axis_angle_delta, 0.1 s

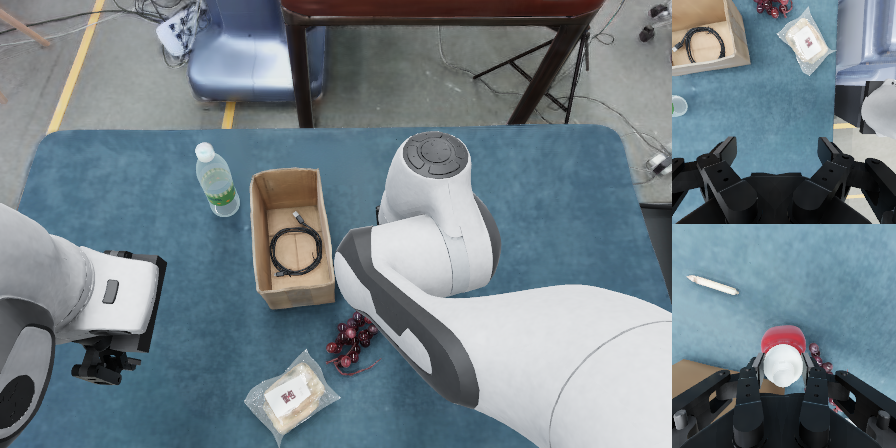R 498 -108 155, 0 0 -100, -89 -46 0, 38. L 332 242 315, 1 -1 -100, -100 0 -1, 85. Camera 250 -13 864, 39 1 -92, 4 -100 0

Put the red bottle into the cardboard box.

right position: 0.1 0.0 2.4; rotation: -0.74 0.65 0.17 0.1; gripper: 0.0
